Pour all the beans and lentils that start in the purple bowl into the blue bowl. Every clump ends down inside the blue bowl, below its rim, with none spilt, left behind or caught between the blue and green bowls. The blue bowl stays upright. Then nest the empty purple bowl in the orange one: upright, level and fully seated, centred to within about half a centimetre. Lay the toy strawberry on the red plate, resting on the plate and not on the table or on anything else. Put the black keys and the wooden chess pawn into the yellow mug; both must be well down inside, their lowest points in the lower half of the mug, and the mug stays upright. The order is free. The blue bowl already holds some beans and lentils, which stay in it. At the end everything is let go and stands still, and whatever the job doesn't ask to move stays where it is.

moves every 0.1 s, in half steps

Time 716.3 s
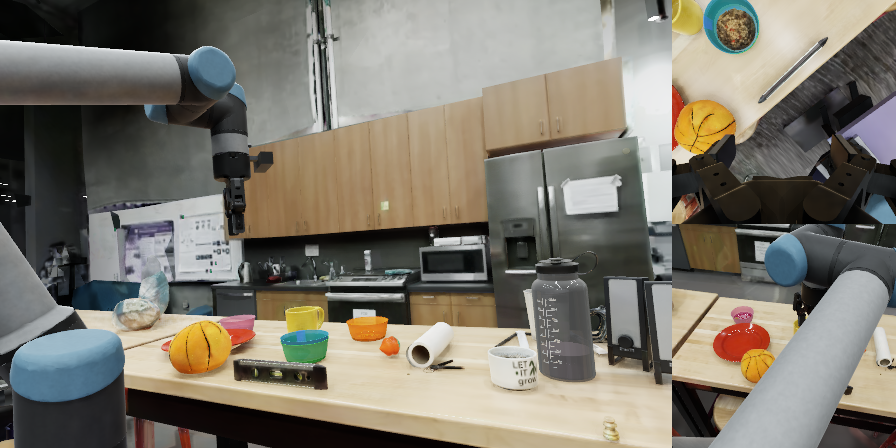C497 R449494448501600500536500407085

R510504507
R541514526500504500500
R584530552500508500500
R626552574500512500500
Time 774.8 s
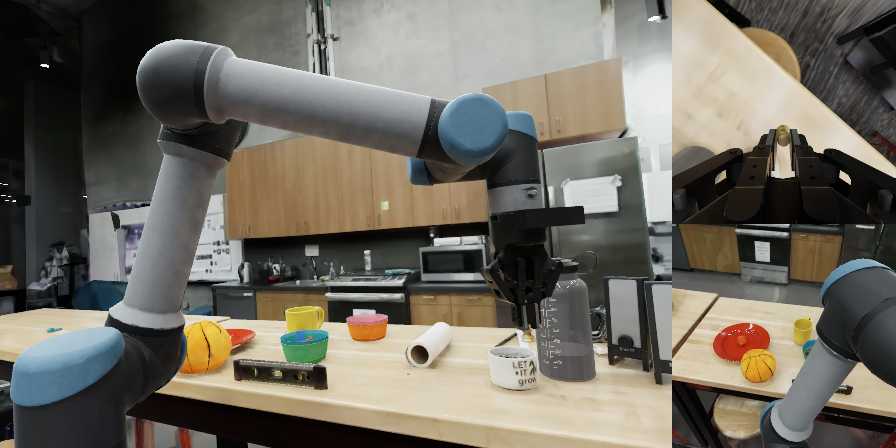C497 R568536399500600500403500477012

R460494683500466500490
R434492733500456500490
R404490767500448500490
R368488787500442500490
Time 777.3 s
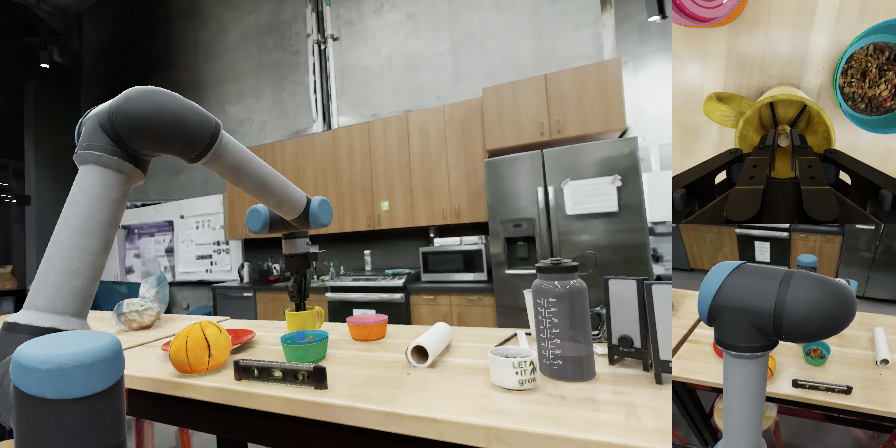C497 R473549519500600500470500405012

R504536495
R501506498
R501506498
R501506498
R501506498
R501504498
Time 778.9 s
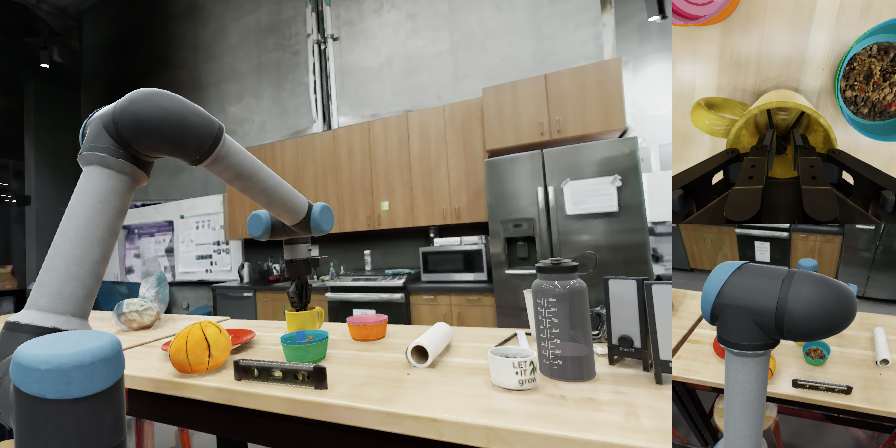C497 R473551519500600499470499405016

R501468503
R501466503
R501464503
R501464503
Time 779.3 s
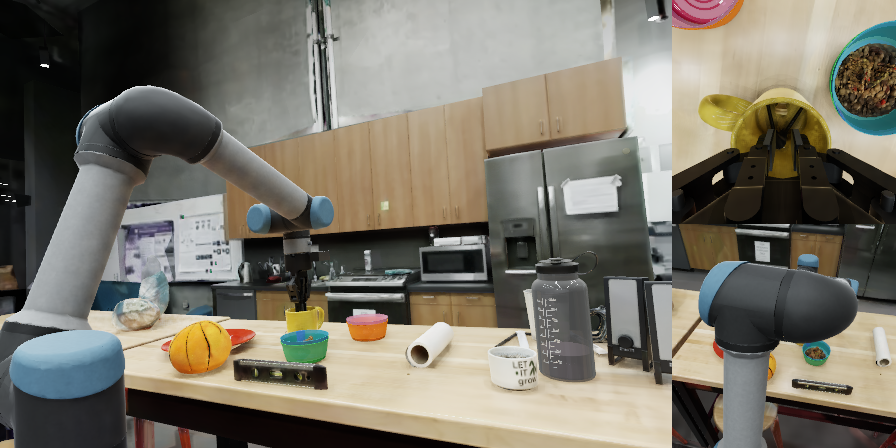C497 R473547518499600499470499405016

R503462504
R503462504503500499540
R503462504503500499540
R501472503503500499540
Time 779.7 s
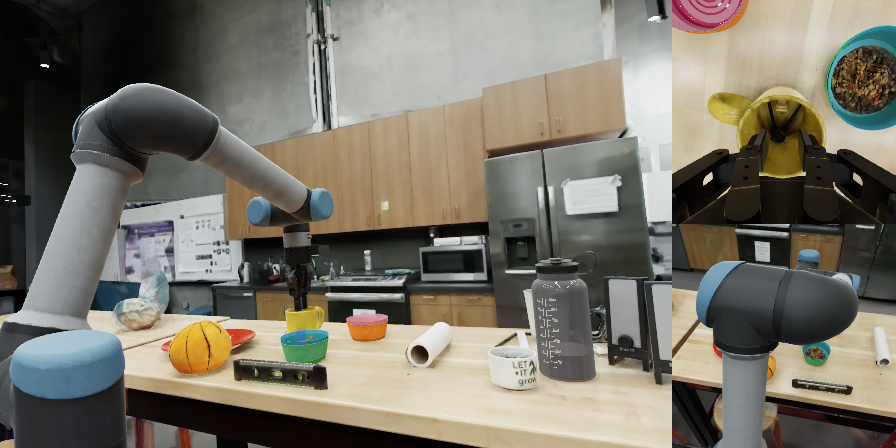C497 R473543518499600499470499405028

R501480503502500496540
R501486503502500496540
R501486503501500498531
R500488504503500499518
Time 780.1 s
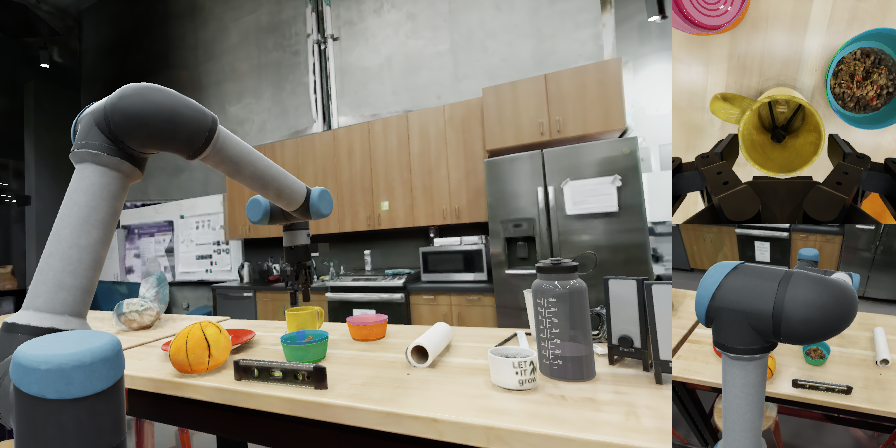C497 R473542518500600499470499405079

R500488504503500499506
R501494503
hold
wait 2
R486462506
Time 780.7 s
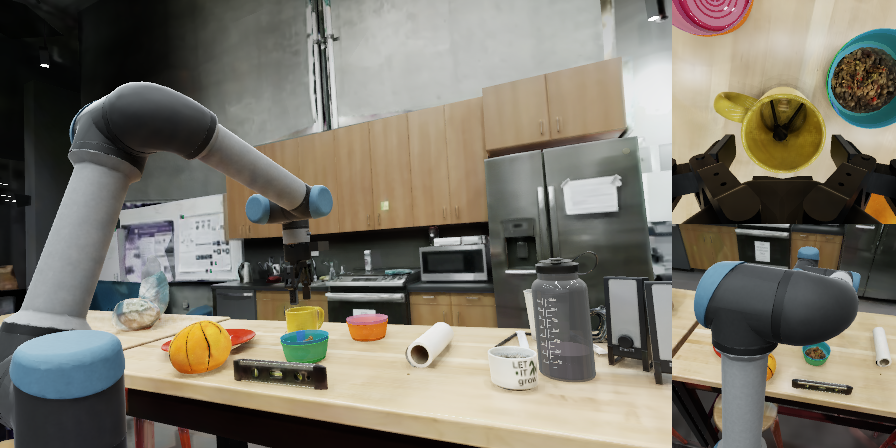C497 R473540519500600500470500405085

R459396516
R445366518
R462410510
R488472503
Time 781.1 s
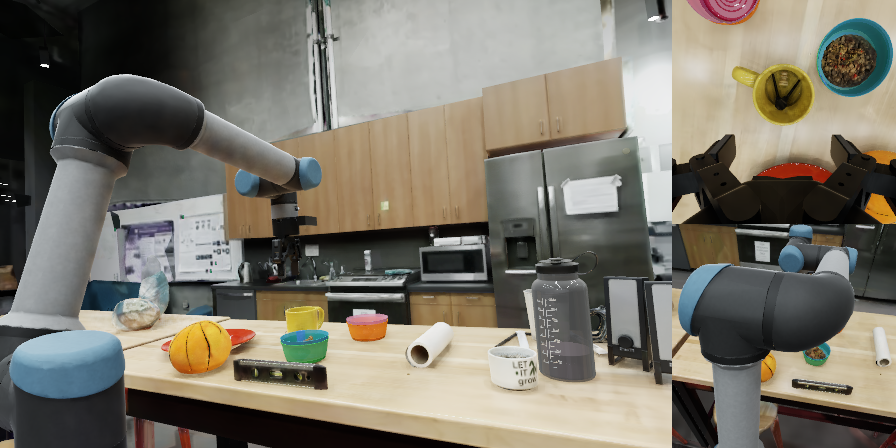C497 R466523521500600500470500405085

hold
hold
hold
hold
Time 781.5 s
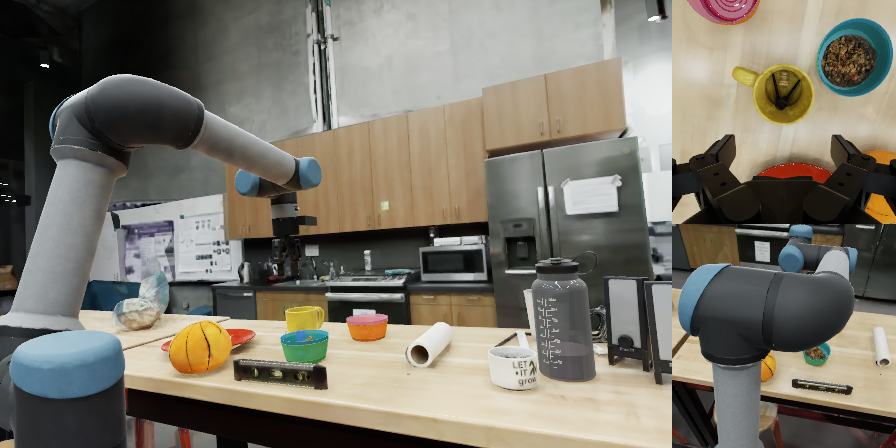C497 R466523521500600500470500405085

hold
hold
hold
hold
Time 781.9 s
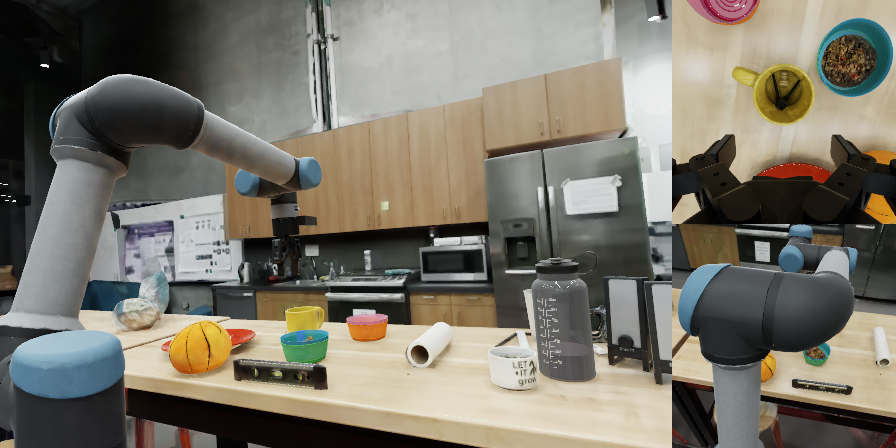C497 R466523521500600500470500405085

hold
hold
hold
hold
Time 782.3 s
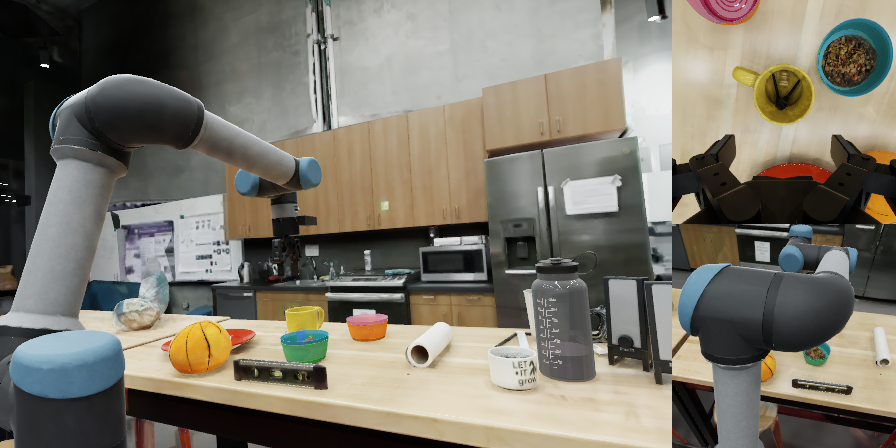C497 R466523521500600500470500405085

done
